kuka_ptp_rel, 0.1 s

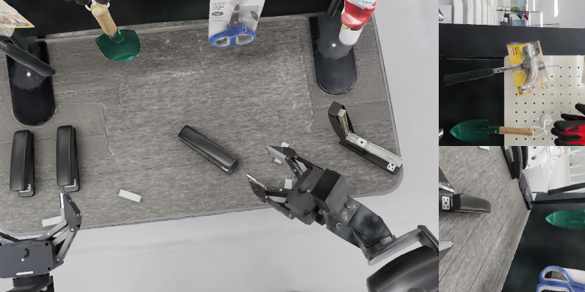R joints 9 -22 19 -88 -10 -1 27, 412 -106 70, 64 68 -36, 72 -69 -3, 57. L joints 27 0 5 -98 2 -28 -5, 406 254 205, 99 -2 12, -1 -100 -1, 107. Camera 291 -15 942, 19 -2 -98, -13 -99 0

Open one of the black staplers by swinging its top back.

R: PTP_REL {A1 0.01, A2 0.07, A3 0.32, A4 0.05, A5 0.59, A6 0.33, A7 -0.45}
R: GRIP(56.0)
